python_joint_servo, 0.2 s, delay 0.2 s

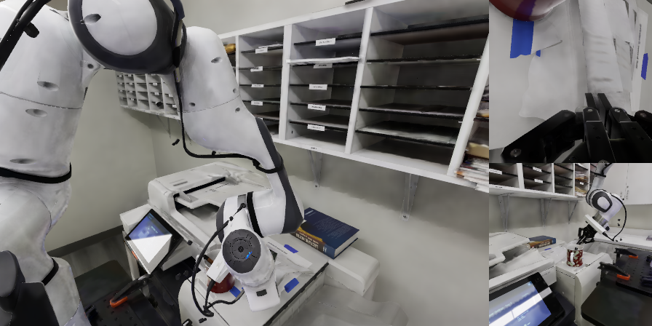R joints -32 23 7 -141 113 152 -53, 452 -145 71, 57 26 -78, 81 2 59, 9. Camera 10 -467 616, 70 63 -33, 67 -74 -1
arm.servo_j([-0.566, 0.399, 0.129, -2.469, 1.968, 2.647, -0.918])
arm.gripper.move(0.009)

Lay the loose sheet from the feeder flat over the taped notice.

arm.servo_j([-0.557, 0.529, 0.104, -2.373, 2.019, 2.631, -1.017])
arm.gripper.move(0.000)
